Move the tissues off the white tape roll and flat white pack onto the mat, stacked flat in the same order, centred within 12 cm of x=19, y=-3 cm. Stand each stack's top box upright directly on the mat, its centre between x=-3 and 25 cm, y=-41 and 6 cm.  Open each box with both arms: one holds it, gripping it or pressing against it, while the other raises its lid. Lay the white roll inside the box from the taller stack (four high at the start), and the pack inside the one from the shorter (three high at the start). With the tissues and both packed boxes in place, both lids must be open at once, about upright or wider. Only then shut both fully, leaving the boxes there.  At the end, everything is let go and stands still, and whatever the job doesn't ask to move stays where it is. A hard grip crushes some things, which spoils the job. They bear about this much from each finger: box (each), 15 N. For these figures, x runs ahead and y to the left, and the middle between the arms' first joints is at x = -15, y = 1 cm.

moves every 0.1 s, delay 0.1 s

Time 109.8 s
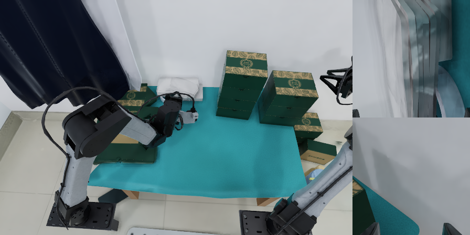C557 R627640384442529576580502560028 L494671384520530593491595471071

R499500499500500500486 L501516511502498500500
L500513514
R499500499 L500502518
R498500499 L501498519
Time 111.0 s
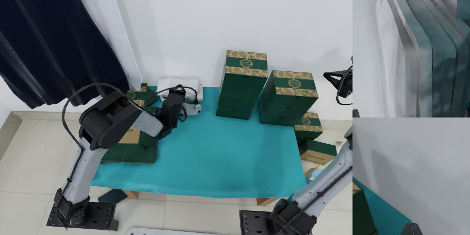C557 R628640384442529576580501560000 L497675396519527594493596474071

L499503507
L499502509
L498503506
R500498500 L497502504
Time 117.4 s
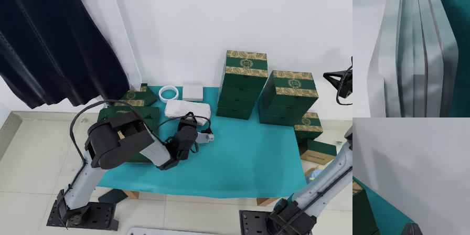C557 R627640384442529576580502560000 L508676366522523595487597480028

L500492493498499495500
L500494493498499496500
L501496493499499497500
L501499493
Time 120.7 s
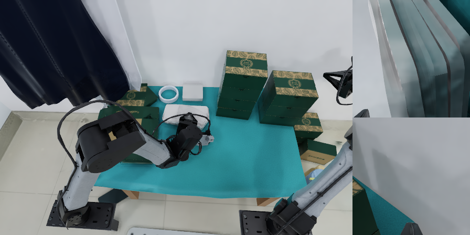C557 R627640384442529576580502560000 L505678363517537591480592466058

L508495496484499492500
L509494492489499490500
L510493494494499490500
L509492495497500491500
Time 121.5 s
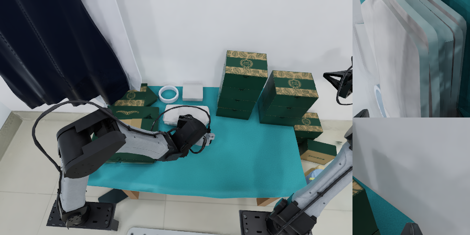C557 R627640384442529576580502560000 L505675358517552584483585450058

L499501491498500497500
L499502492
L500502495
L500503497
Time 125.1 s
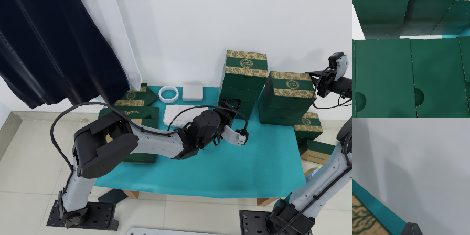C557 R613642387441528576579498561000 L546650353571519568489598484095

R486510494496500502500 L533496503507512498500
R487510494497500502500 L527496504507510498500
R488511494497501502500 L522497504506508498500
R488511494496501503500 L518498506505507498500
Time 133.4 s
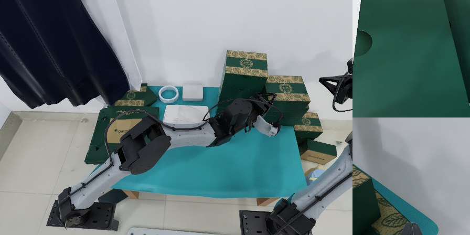C557 R620638377441529575579501562000 L577647360582507557494600497064

L500500500500500500509
hold
L501495499
L502491498
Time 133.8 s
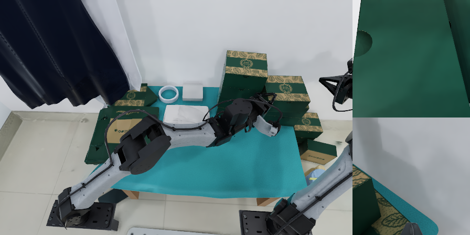C557 R620638377441529575579501562000 L577647360582507557494600497064

L502486496
L502482494
L502478489
L503473482
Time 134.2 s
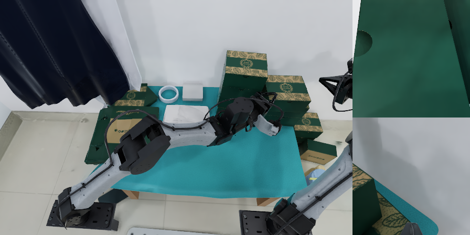C557 R620638377441529575579501562000 L577646360582508557493600497064

L502471471
L501471463502500497500
L498472458502500497500
L495471460502498497500
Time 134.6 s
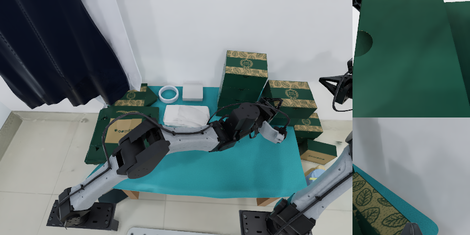C557 R620638377441529575579501562000 L579645351583510555490599496064

L493471463505497493500
L493470464509496489500
L480481471508490492500
L467493476506484498500
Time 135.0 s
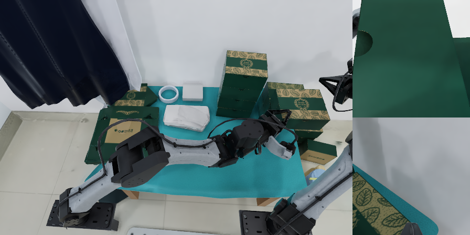C557 R620638377441529575579501562000 L580641337584501555499600500064

L465494487504483500500
L460490492503482501500
L456489494502481501500
L455489496501481501500
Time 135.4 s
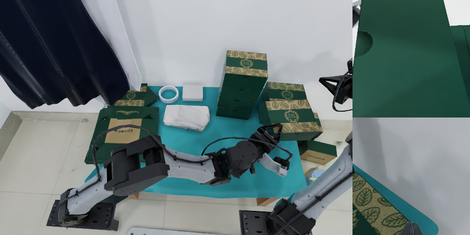C557 R620638377441529575579501562000 L571646329576502565495600503064

L456492492500481502500
L454497490498481503500
L456498491498483503500
L456500489497483503500
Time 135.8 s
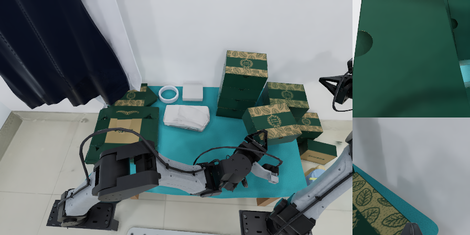C557 R620638377441529575579501562000 L560649325565507575488599501064

L456502488496482503500
L459501488496483502500
L460502486496483501500
L461502486496483501500
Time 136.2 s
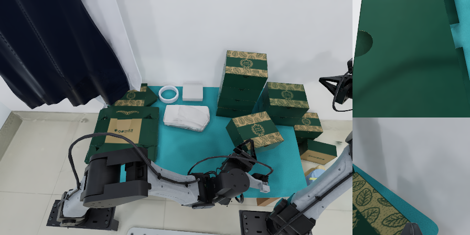C557 R620638377441529575579501562000 L549655320553516583478597495064

L463501486497483500500
L473493492498487496500
L476491493499488494500
L477492494499489496500
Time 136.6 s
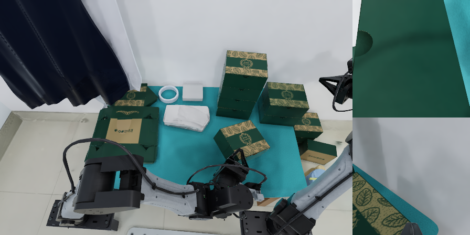C557 R620638377441529575579501562000 L542660315542523588471595489064

L479493492499490497500
L483490492500491495500
L488485494500492492500
L492484498501494491500
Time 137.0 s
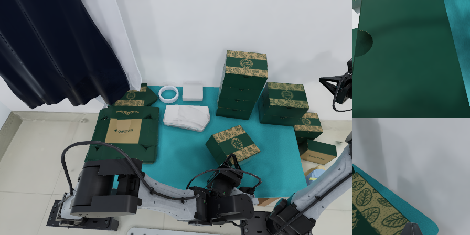C557 R620638377441529575579501562000 L536664312535527590466593485064

L496484500501495491500
L497486501502496492500
L497490500502497494500
L497492500502497495500
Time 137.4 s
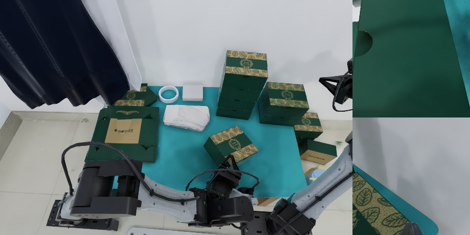C557 R620638377441529575579501562000 L535664312534526590471594483064

L496494500502497497500
L496494500502497497500
L496494500502498498500
L496494500503498498500
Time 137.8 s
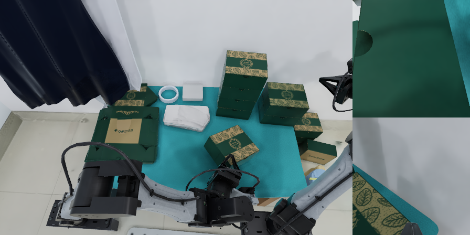C557 R620638377441529575579501562000 L535663312534526590473595483064

L496494500503498498500
L495496500503498500500
L494498500502498501500
L495499501
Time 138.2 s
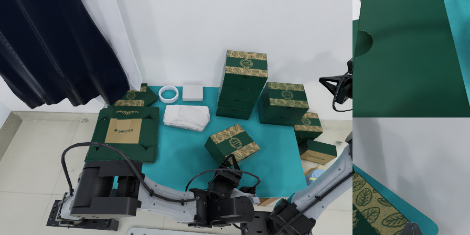C557 R620638377441529575579501562000 L536662312533524591475596484064

L496500501
L497499500
L499498500
L500498500
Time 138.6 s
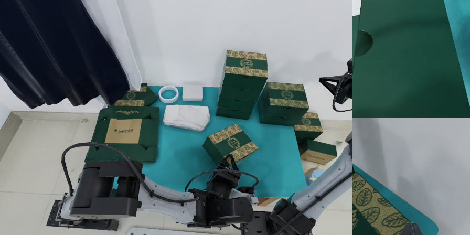C557 R620638377441529575579501562000 L534663312532523592474595485064

L501497500
L501498500
L501498500
L501498500
L501498500
L501498500
L500498500
L501498500
L500498500
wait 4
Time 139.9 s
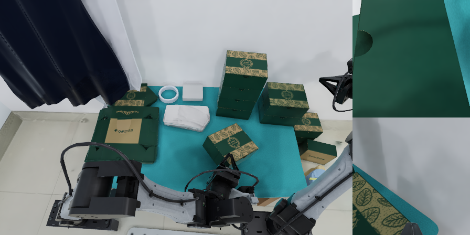C557 R620638377441529575579501562000 L534662312532523592475596485064

hold
L502507500
L504513501500501501500
L504513501
L502520501500501503500
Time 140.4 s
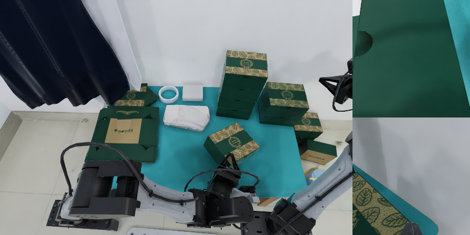C557 R620638377441529575579501562000 L535661312533522592478596485064

L501525501500501504500
L500529501500501505500
L498534501500501507500
L498535501500500508500
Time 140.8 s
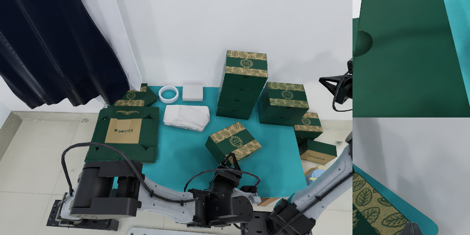C557 R620638377441529575579501562000 L536661312534521592481597485064

L498533501500500507500
L499531501500500506500
L499529501499500505500
L498528501500500506500
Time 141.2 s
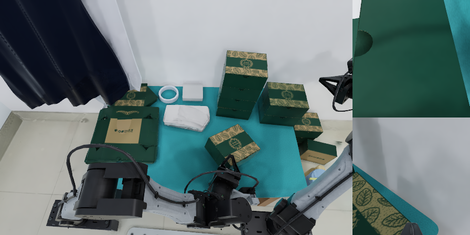C557 R620638377441529575579501562000 L536664312534521592479597485064

L498526501500500505500
L498525501499500505500
L498524501500500506500
L498524501500500506500
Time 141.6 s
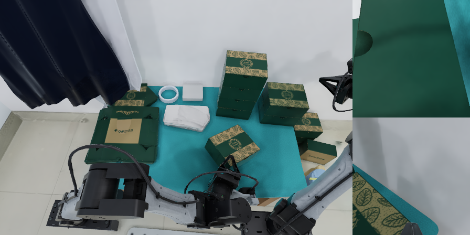C557 R620638377441529575579501562000 L536665312534521592479597485064

L498524501500500506500
L498519501499500504500
L499510501
L500503500
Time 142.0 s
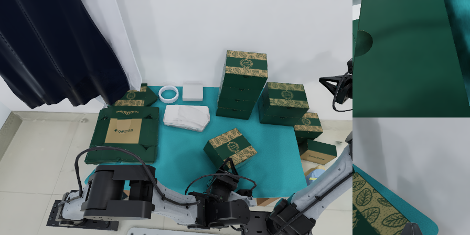C557 R620638377441529575579501562000 L535670312533523591475596485064

hold
hold
hold
hold
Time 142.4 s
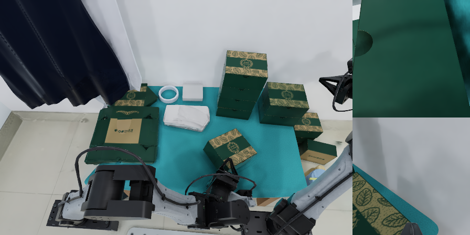C557 R620638377441529575579501562000 L535671312533523591475596485064

hold
L500500503495499498523
L499500505489499496523
L502494506484498490511
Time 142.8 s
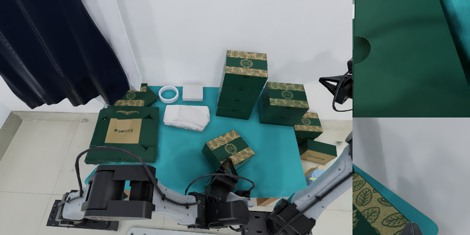C557 R620638377441529575579501562000 L534672312532525591472595484075

L505489508481498485500
L507490506479498488500
L509493505478498492500
L509492498482499493500
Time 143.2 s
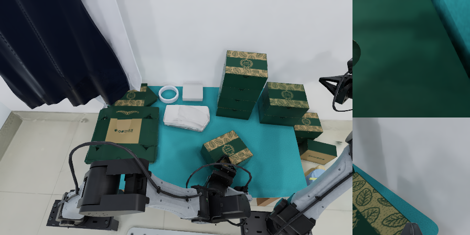C557 R620638377441529575579501562000 L532675314529541587472590466085

L507492491486500492500
L504492485490501493500
L503492481492502494500
L502491479494502495500
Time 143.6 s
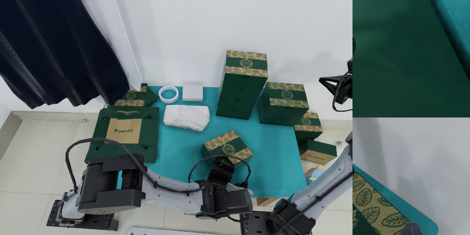C557 R620638377441529575579501562000 L531676314526549583475587457085

L501491475495503495500
L500490473495503495500
L498489474496502495500
L497490479496502496500
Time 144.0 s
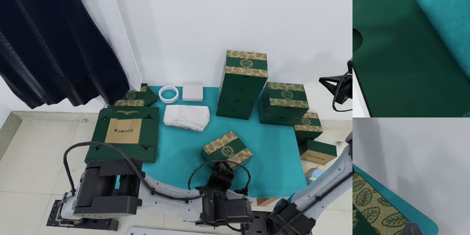C557 R620638377441529575579501562000 L530676308527551582475586455085

L497488483497501496500
L496488486498501496500
L497487486498501496500
L497486487498501496500
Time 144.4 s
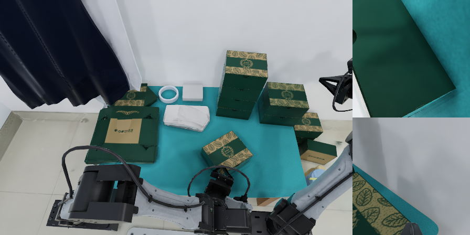C557 R620638377441529575579501562000 L529676303528552581476585454085

L497486488498500496500
L498485489498500496500
L499484490499501496500
L501484492499501496500
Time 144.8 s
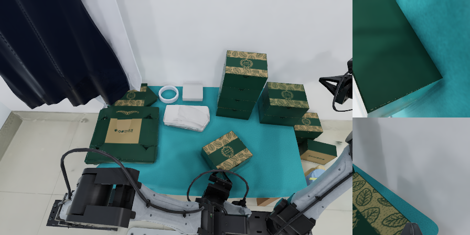C557 R620638377441529575579501562000 L528676300527552581475585453085

L502485495499501496500
L502485497499501496500
L502484497499501496500
L502485497499501496500
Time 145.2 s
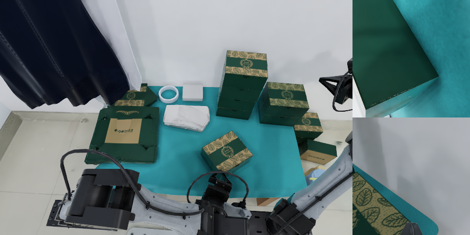C557 R620638377441529575579501562000 L527676299528553580475585453085

L502486497499501496500
L501490499
L500496500
hold
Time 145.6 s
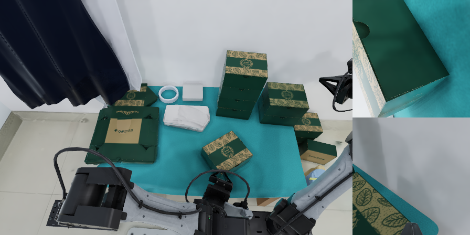C557 R620638377441529575579501562000 L528672298530553580478585452085

hold
hold
hold
R490504489498499498500 L493493510496503498460
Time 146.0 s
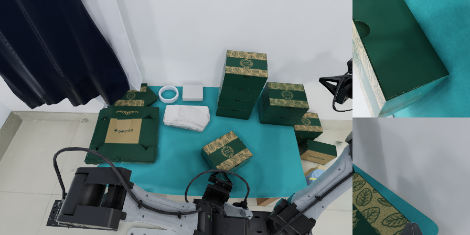C557 R620638377441529575579501562000 L528672298530552580478585452085

R479509479496497496500 L486487519491507495460
R481508480497497495500 L487487516492507497460
R479502477499497491500 L489488520492508499460
R474499473500496489500 L491496518491510499466
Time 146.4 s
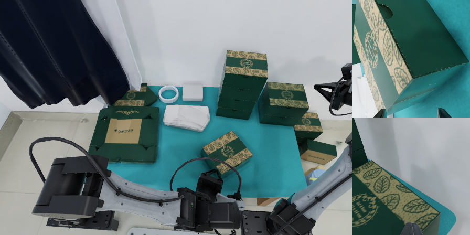C557 R616643372439533572578507563000 L525667302539555574484583447024

R469501467498495488500 L487499521489511500487
R477499476499496490500 L492499515492509501500
R476503476499495490500 L495498514491510500500
R471506472497494491500 L496499515490512498500
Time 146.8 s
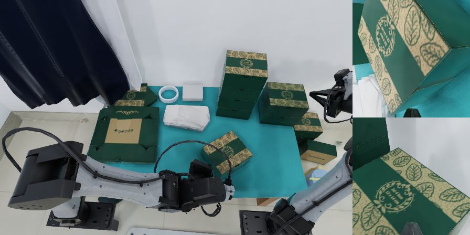C557 R609643364440539570576502564000 L521664309546560566483579440000

R465507467496494490500 L492498522488512497500
R474503477499495491500 L496498514491510499500
R474503476499495491500 L499500512491512499500
R471506471497494491500 L500501514489513498500
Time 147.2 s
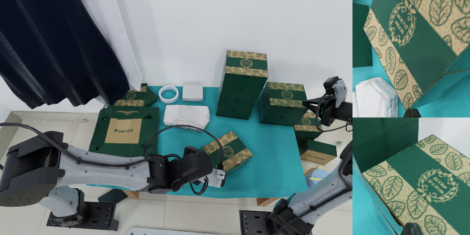C557 R601645356440546565574501567000 L518662316553563557482573434000

R466508466496494490500 L497500521488513496500
R475504475498495492500 L499499513491511497500
R475505475497495492500 L502500509490513497500
R471509471496495492500 L503502512489514497500
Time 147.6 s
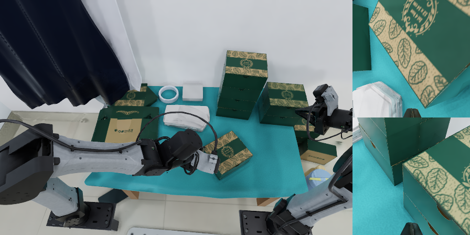C557 R594646348440552561571499570000 L516661323558566548481568429000

R465510465495494491500 L502500520487514496500
R475506474497495493500 L505498513490512496500
R476508474496495493500 L512496512490513495500
R473512470495495493500 L514499514489514496500
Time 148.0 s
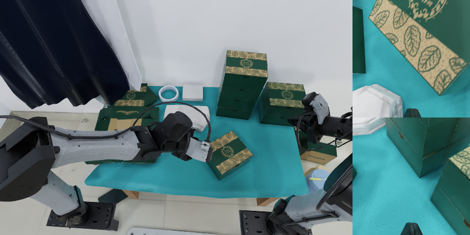C557 R585648340442559556568498573000 L514661329564569534476560424000

R466513464494494492500 L513502522487514496500
R476509474496495493500 L511504514490512497500
R477511475495496493500 L513505511490513497500
R474515471494496493500 L514505511488514497500
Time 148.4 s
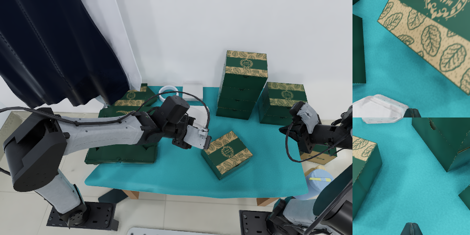C557 R577650332443565551564496577000 L516661335569569521471553420000

R468517465493495492500 L515506519487514496500
R478513474494497494500 L512505514490511496500
R478515474493498495500 L515506509490512496500
R475519472492498494500 L517508507488513497500
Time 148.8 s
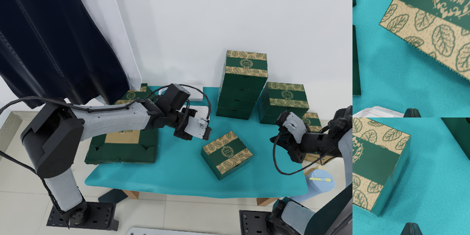C557 R569652324445570546560495580000 L518662340571570509466545418000

R470521466491497493500 L518511511486513497500
R480517475493499494500 L513510509489510497500
R481520476492499494500 L515510504489510496500
R478525474490499493500 L518511500488511496500
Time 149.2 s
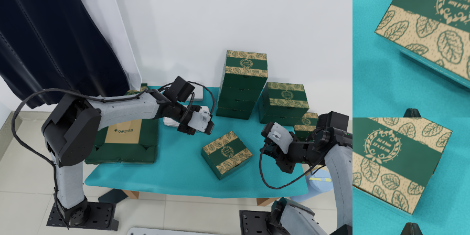C557 R560656316448576538555495584000 L522665342571570493457534416000

R476526472490499493500 L520513501487511497500
R486521481493501494500 L514513501489509497500
R490520486493503494500 L511511500493506497500
R491520488494502494500 L508509498496504497500
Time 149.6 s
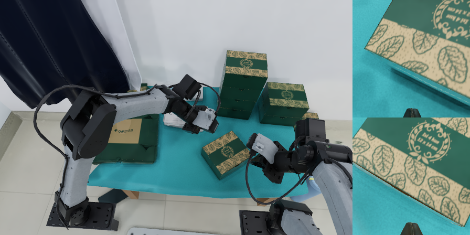C557 R552661309450581530550498587000 L526667342570568480451526417000

R491521487494502494500 L507510497497502498500
R494519489495502495500 L507512497497502498500
R497516492496503496500 L505515496496502500500
R499516496497503497500 L502516495495502501500
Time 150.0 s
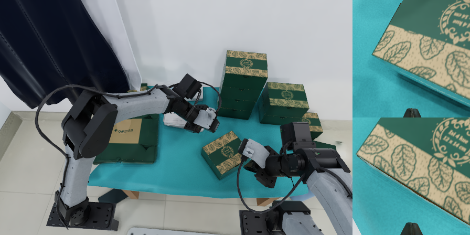C557 R548664306453585526548500588000 L527666342572566481451529418000

R500516498499502497500 L502516494494502501500
R501515498 L502516495494502501500
R501515498 L502517495494502501500
R500515499 L502516495495501501500
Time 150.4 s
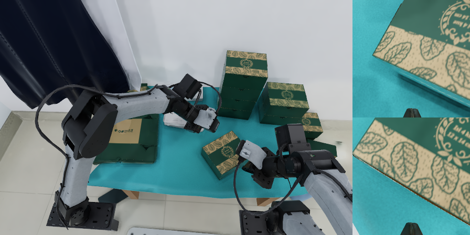C557 R547667306455585526549499587000 L527666342572566481451529418000

R500515498 L502516495495501501500
R501513497 L501513496495501501500
R501510497 L501508496497501500500
R501509497 L501502498
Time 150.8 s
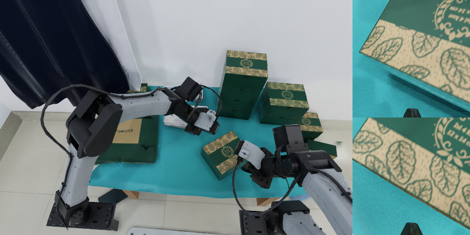C557 R547668307455586526550500587000 L528670341571566477450525417000

R501509497
R501509497
R501506497
R500503499
